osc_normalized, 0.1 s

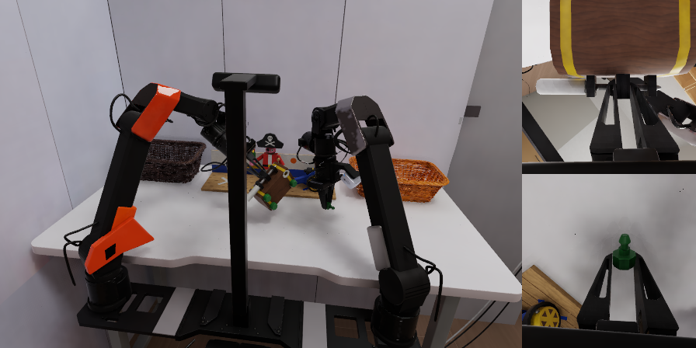R 303 -188 50, -8 -11 -99, -80 60 0, 19. L 265 -2 153, -24 -80 -55, 57 -57 58, 12. Camera -556 -117 520, 90 13 -41, 14 -99 1

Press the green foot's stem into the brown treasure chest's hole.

[-0.055, -0.007, 0.058, 0.026, -0.011, 0.085, 1.00, -0.096, -0.013, -0.003, -0.031, -0.027, -0.079, 1.00]
